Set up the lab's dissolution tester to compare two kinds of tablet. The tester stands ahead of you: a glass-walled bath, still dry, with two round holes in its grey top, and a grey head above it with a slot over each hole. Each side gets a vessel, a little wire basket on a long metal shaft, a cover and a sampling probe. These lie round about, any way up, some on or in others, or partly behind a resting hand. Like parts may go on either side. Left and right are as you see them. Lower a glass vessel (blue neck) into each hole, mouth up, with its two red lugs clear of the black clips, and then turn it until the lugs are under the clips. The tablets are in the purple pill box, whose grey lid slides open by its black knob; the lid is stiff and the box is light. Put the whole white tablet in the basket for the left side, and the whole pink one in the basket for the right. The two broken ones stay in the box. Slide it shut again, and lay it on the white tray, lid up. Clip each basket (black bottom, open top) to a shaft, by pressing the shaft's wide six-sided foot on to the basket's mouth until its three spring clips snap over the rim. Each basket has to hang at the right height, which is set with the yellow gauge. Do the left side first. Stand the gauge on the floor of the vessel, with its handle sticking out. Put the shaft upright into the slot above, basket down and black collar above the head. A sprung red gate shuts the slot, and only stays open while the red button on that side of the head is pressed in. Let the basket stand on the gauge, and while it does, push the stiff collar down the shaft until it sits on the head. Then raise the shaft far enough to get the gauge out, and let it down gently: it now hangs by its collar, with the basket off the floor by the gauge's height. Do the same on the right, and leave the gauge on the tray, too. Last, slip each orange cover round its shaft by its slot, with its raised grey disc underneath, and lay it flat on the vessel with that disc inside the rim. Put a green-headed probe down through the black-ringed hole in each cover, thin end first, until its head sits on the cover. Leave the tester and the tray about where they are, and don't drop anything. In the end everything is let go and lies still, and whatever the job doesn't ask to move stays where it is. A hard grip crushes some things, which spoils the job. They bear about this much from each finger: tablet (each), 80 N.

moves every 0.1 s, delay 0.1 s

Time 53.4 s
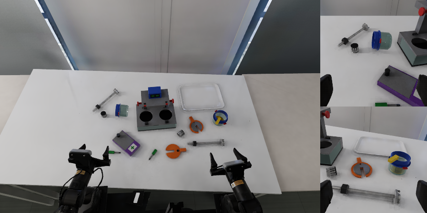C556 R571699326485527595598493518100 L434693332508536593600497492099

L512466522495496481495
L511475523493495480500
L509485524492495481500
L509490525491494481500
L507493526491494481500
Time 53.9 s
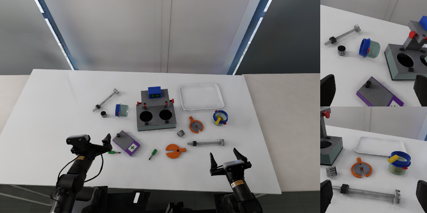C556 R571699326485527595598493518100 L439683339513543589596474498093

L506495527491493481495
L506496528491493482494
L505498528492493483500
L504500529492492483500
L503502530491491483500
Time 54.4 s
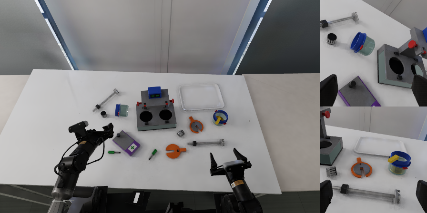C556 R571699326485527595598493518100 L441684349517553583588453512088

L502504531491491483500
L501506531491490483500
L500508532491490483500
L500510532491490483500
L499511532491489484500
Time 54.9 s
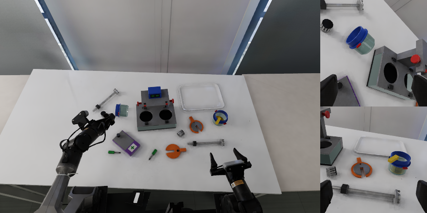C556 R571699326485527595598493518100 L442688360520562576573439530088

L498513532491489484500
L497515532491488484500
L496517532492487484500
L496519531492487485500
L495521531491487485500
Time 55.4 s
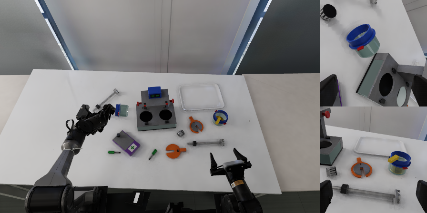C556 R571699326485527595598493518100 L441697372522569569554432550088

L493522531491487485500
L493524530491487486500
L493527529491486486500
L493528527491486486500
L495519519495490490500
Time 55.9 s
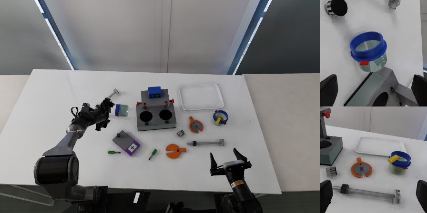C556 R571699326485527595598493518100 L439708382524574563532433567088

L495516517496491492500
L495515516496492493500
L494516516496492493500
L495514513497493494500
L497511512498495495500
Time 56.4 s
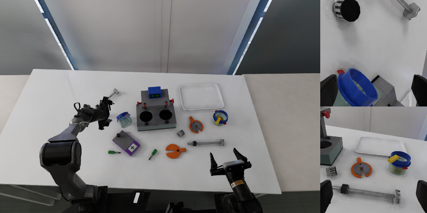C556 R571699326485527595598493518100 L437717388524577559516436575088

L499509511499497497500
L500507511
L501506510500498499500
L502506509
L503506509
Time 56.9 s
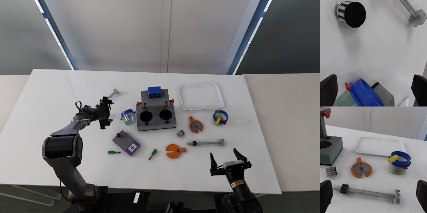C556 R571699326485527595598493518100 L437721390524577559510438578088

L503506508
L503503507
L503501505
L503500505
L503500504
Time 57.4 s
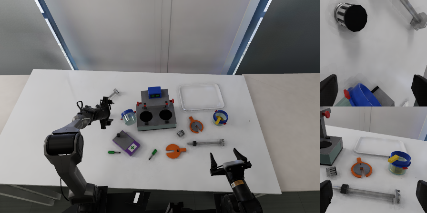C556 R571699326485527595598493518100 L436722392524577559509438578088

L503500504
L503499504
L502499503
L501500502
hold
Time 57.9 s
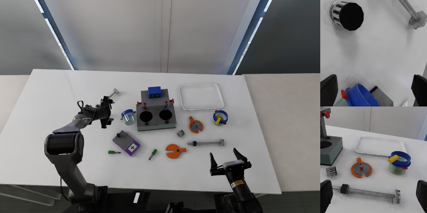C556 R571699326485527595598493518100 L437722393524577559510437577088

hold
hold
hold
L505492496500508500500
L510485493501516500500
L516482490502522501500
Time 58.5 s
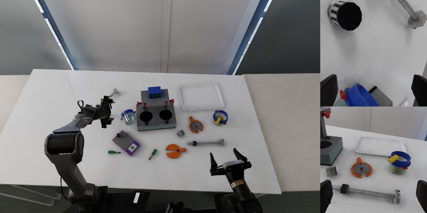C556 R571699326485527595598493518100 L438722393526577559512437577088

L517480489503526502500
L516482490503526502500
L515484491502526503500
L514488493501526503500
L513493494500527503500
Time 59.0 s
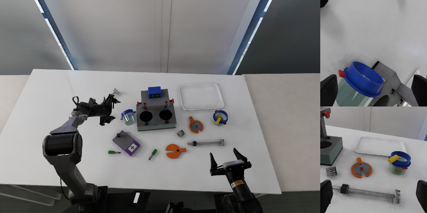C556 R571699326485527595598493518100 L445715391542576550537435566088

L511500495499527503500
L509504496498526503500
L507508497498526503500
L506511499497526503500
L505514500497525503500
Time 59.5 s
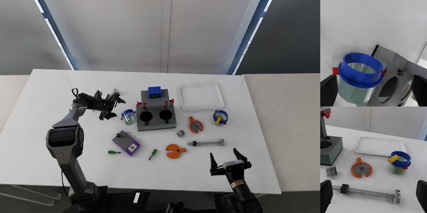C556 R571699326485527595598493518100 L450715392554577533560436548088

L504516499497522503500
L503514498497518502500
L503512497497513501500
L503510496497510501500
L504509495497508501500
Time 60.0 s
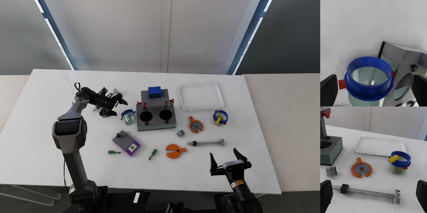C556 R571699326485527595598493518100 L451721395559579519572439534088

L504508496498507501500
L504509496498506500500
L503508496498506500500
L502506495498505500500
L501502495498503500500
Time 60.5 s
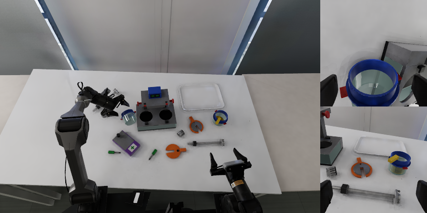C556 R571699326485527595598493518100 L452724396559579514574440529088

L500501495498503500500
L500500495
L500500494
L500501494
L500500495
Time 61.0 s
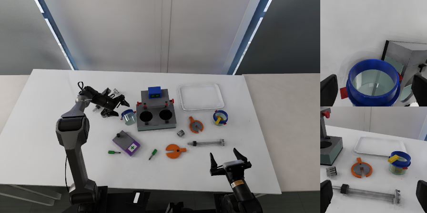C556 R571699326485527595598493518100 L452724395560579512574440529088

L500500497
hold
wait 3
L506507500501499501500
L511514501
L513517502502498501500
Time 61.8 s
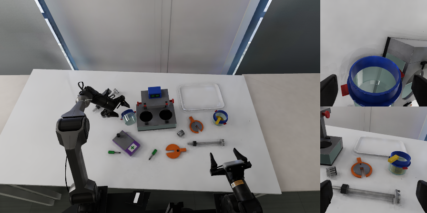C556 R571699326485527595598493518100 L453725394559580510575440528088

L511515503
L509513504
L507511504
L504509503
L503506502
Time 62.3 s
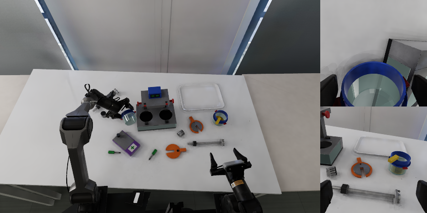C556 R571699326485527595598493518100 L457730394558580511576441527088

L502504501500498499493
L501504502500498499493
L501504502500498499490
L501503501500498499493
L500502501500498500479
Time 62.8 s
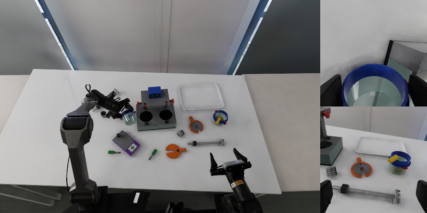C556 R571699326485527595598493518100 L458731395559580512576441527077

L500502501500499500482
L500500501500499500489
L500500500500499500489
L500500500500500500489
L500490500
L499479500
L499480500
L500482500
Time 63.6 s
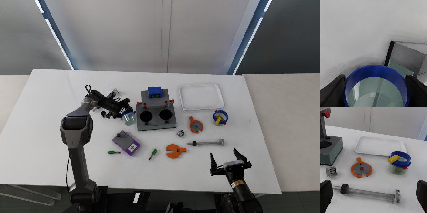C556 R571699326485527595598493518100 L458730395559580512575441529069

L501485501
L501487501
L501487501
L501487501
L500489501
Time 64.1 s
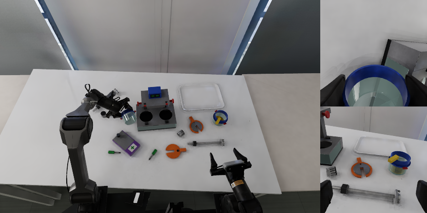C556 R571699326485527595598493518100 L458729395559580512575441529069

L500493501
L500496500
hold
hold
hold
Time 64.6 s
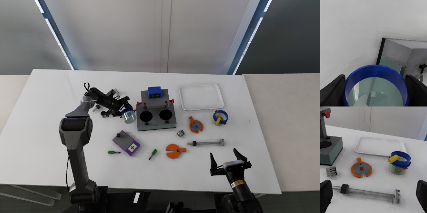C556 R571699326485527595598493518100 L458726395559580512576441528069

hold
R500485502501501502491 L501493495
R500470503502501503491 L501486489
R499457504503501505495 L501481484
R500465504503501504500 L501488485
R500472506500502504491 L502490477
R501475508497503504491 L503491467
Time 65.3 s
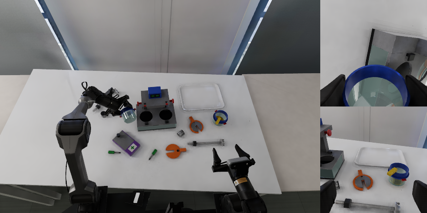C556 R571688327485523596599498516089 L459719391559579513575440527069

R501471510496503504495 L504489460
R501475514492505506491 L506489459502500503490
R501483517488506507491 L507490460505500505490
R501490517488506506495 L506493468506500506490
R501497519486506506490 L508497469510500509490
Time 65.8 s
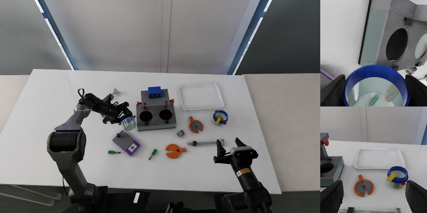C556 R571679331487531594599505512074 L461712376558580515576441527069

R500502522484507506491 L509501469514500513490
R502506525483510506487 L507505469518501515490
R503509527483511505491 L504508473520501516490
R505511528483512503486 L499509479521501515490
R505512528484512502490 L497510483521501515490
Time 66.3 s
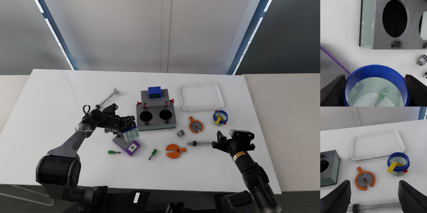C556 R571681340493550586599517498054 L465710361546584530585449513069

R504515528484512502487 L495509488522501514490
R503517529484512502491 L494507492523502514490
R503521530484513501493 L494504497523502513490
R503523530484513500500 L494501501523502512490
R505526529485514499500 L496498504523503511490
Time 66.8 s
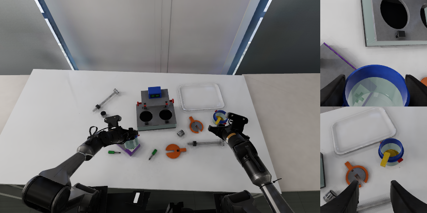C556 R573688352504569572596518477037 L465712355534579551592462497069

R505528529485514499500 L497496506524503510490
R506530528486515498500 L500492508525504509490
R506533528487515497500 L502489510525504509490
R505523519491511497500 L501489509519503507490
R506524518492510496500 L503488509519503506490
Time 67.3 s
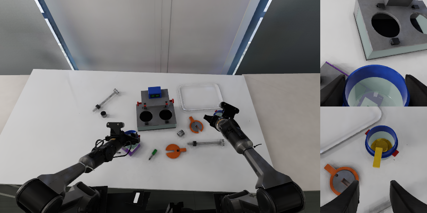C556 R574701363517583553589510455036 L467711355531565570595475481069

R507527519492511495500 L505487509520504506490
R506524516493510496500 L505489508517503505490
R508524515495508497500 L509486508519504505490
R510525515496506497500 L514484508521505506490
R507518511498504497500 L520482507524507506490
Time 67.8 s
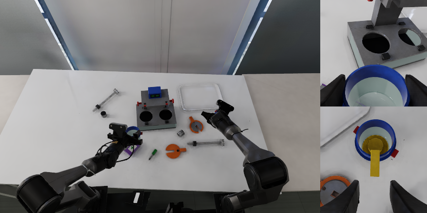C556 R576712369526587542583502444036 L470706357533550580595483472069

R506509508 L523479507526508505490
R504500506 L520482512523507504490
R503498505 L517486517519506503490
R503499504 L511495524513504502490
R503499504 L507499531509502501490
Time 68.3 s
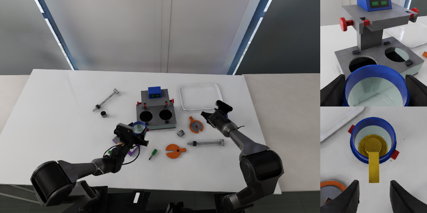C556 R577715370528587540581500442036 L478701360538531587592496461069

R502499503 L505499534507501500490
R501499502 L505498534506501499490
L507497533505501499490
L508496532505502499490
L508496530505502500490
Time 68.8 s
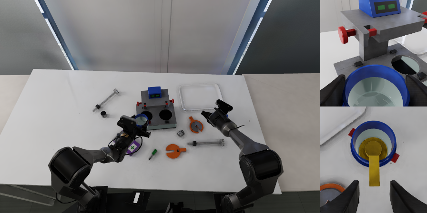C556 R577715371529587540581500442036 L480703372539529588592498460069

L508498529504501500490
L507500526504501500490
L506501524503501500490
L504500516503501500490
L504500514504501500490
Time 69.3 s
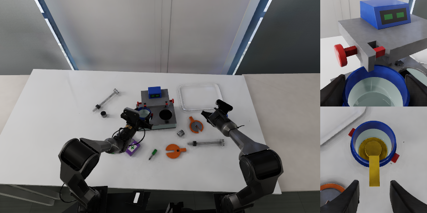C556 R577715371529587540581500442036 L483703382539527588592498460069

L504500513504501499490
L504499513504501499490
L503497512506501498490
L503496512508501498490
L503496509508501498490
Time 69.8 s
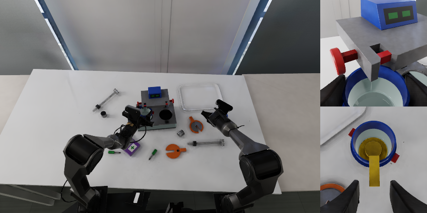C556 R577715371529587540581500442036 L484705386539527588592498460069

L502495506509501497490
L501494504510501495490
L501496503510501495490
L501500501509501496490
L500501499507501498490
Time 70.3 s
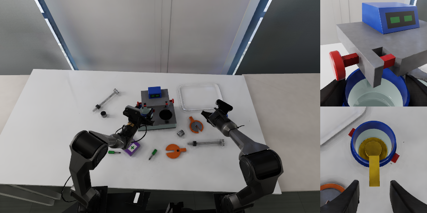C556 R577715371529587540581500442036 L484705388540519590592497460069

L500500498505501499490
L501499498504501500490
L501499498504501500490
L501499498503501500490
L501498498503501500490
